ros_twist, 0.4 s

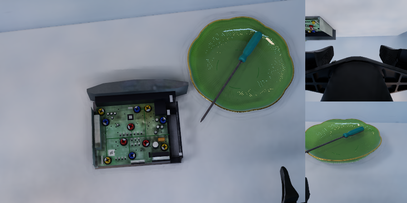R 184 -289 155, 95 2 -32, 3 -100 2, 100. L 172 280 134, 90 -9 -43, 10 100 1, 100. Camera 95 30 960, 31 -5 -95, -14 -99 0

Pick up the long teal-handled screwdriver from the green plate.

right_twist: {linear: {x: 0.080, y: 0.001, z: 0.019}, angular: {x: 0.12, y: 0.64, z: -0.09}}
right_gripper: {position: 0.092}
left_twist: {linear: {x: 0.000, y: 0.000, z: 0.000}, angular: {x: 0.00, y: 0.00, z: 0.00}}
left_gripper: {position: 0.100}
